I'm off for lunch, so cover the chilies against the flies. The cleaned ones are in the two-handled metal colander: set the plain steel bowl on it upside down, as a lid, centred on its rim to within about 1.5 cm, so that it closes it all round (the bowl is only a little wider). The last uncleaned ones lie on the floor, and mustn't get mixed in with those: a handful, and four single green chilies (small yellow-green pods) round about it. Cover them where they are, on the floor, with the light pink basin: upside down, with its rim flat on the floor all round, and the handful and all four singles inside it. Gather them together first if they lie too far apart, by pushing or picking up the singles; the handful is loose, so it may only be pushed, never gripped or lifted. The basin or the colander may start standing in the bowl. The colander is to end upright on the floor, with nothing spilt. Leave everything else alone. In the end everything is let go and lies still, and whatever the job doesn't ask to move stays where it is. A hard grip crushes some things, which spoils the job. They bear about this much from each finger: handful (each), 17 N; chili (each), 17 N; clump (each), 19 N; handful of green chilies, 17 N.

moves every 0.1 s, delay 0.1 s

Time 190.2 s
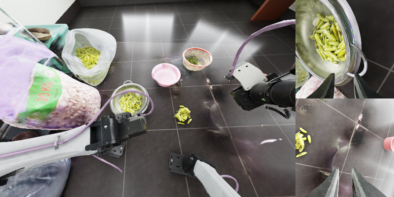C563 R582576294525583550581454537017 L468621281495582557518557420025

R498490504504501502500 L497508503504505506500
R498490503505501501500 L498505503504504505500
R497490503505501501500 L497503503504503505500
R498490503504501501500 L496501503503502504500
R499491503504501501500 L495501502503501504500
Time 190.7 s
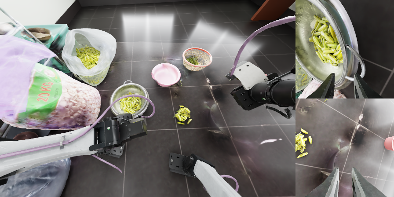C563 R582575294524583551582454535017 L469624281495581558513558420025

R499493502 L495501502503501504500
L494501502503500504500
L495501502502500503500
L497500502
L498500501
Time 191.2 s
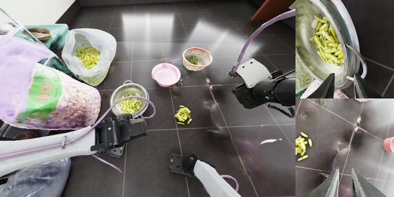C563 R582573295523581553582454534017 L468624281494580560511560421025

hold
hold
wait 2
L498503500
L497506500
L498506500
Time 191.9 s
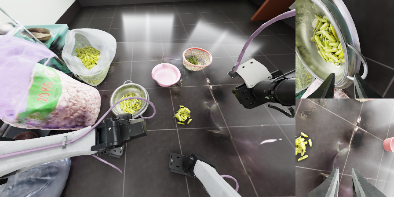C563 R582573295523581553582454534017 L467625281493580560509561421025

L498505500500501499500
L499505501
L498506501
L498507501
L499504501
